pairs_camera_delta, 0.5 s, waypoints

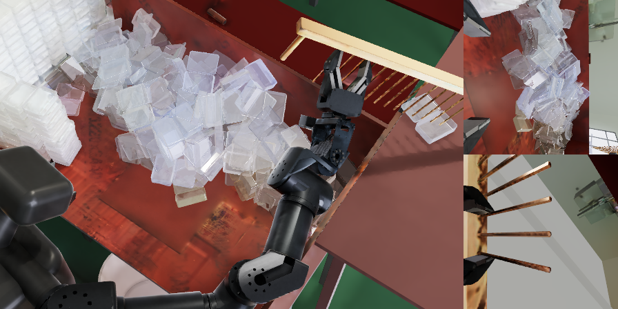R 254 -203 1220, 25 -97 2, -91 -24 -34, 61. L -430 64 1532, 74 -31 59, 62 66 -43, 107. Camera 1457, 0 -56 -83

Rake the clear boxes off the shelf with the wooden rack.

R: position x=-41 y=+39 z=-28 rotation rx=+0.0 ry=-1.0 rz=+1.2 grip=-41
